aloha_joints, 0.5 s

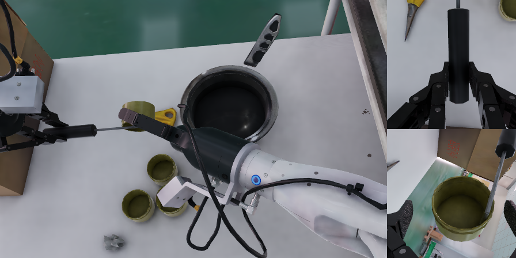R joints 47 -80 -44 64 -66 -25 -125, 436 210 173, 47 84 -26, -19 38 90, 98. L joints -108 22 86 -71 78 72 -5, 395 347 199, 18 -27 -95, -98 -8 -16, 22. Camera 149 -2 701, 44 17 -88, 8 -99 -15
[-1.893, 0.380, 1.499, -1.230, 1.366, 1.257, -0.096, 0.22, 0.815, -1.391, -0.768, 1.116, -1.143, -0.439, -2.174, 1.00]

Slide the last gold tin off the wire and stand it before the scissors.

[-1.893, 0.380, 1.499, -1.230, 1.366, 1.257, -0.095, 0.11, 0.831, -1.392, -0.800, 1.107, -1.088, -0.420, -2.206, 1.00]
